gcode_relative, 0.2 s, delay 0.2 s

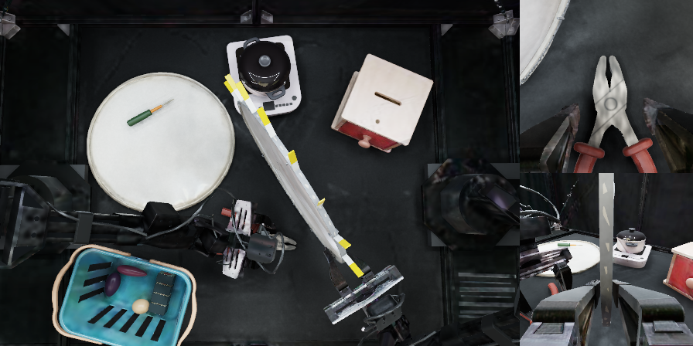R -85 -140 149, 84 52 -15, 53 -85 2, 10. L -78 -22 46, -14 -71 -69, -98 20 1, 51. Camera -2 8 857, 9 -2 -100, -1 -100 1

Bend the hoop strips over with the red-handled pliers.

T1 G91 G1 X0.0 Y0.0 Z0.0 A0.0 B0.0 C0.0 S0.0
T2 G91 G1 X0.3 Y0.8 Z-5.3 A0.0 B0.0 C0.0 S51.4
